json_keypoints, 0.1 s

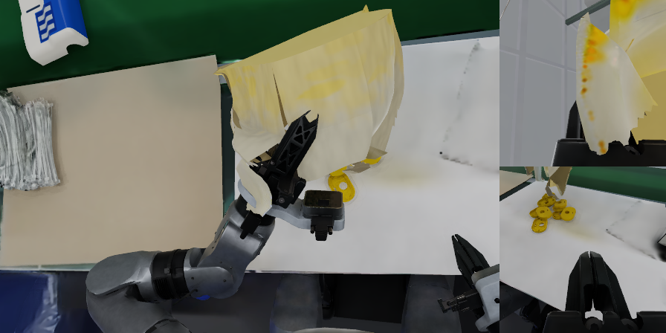R 156 -130 80, 84 39 -38, 42 -91 0, 0. L 275 38 298, 73 -54 42, 53 6 -85, 5. Camera 152 -11 711, 16 27 -95, 5 -96 -26
{"right": {"points": [55.5, -176.7, 125.4, 152.0, -121.1, 79.5, 160.4, -139.3, 79.6]}, "left": {"points": [186.9, 102.8, 247.4, 281.3, 39.2, 287.4, 267.9, 37.7, 308.6]}}

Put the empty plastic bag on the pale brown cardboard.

{"right": {"points": [55.6, -176.4, 125.6, 152.1, -120.8, 79.7, 160.5, -139.0, 79.8]}, "left": {"points": [197.4, 105.4, 262.5, 292.4, 48.2, 309.6, 281.9, 48.2, 326.6]}}
